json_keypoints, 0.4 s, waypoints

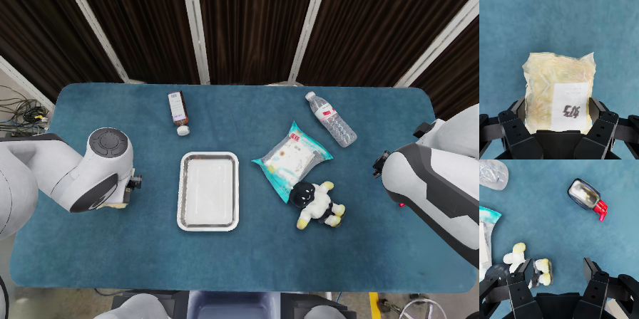R 384 -383 194, 0 -1 -100, -55 -84 0, 62. L 359 373 72, -3 34 -94, -7 94 34, 74. Camera 161 0 868, 36 1 -93, 6 -100 1
{"right": {"points": [384.0, -382.1, 314.1, 406.8, -348.8, 194.0, 362.1, -417.4, 194.3]}, "left": {"points": [362.7, 332.5, 184.8, 355.3, 417.1, 87.9, 362.3, 329.5, 56.0]}}

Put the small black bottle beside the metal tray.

{"right": {"points": [409.4, -436.6, 259.6, 415.8, -396.6, 139.4, 403.4, -477.7, 139.7]}, "left": {"points": [363.5, 333.4, 186.7, 356.3, 418.1, 90.0, 363.3, 330.6, 58.0]}}
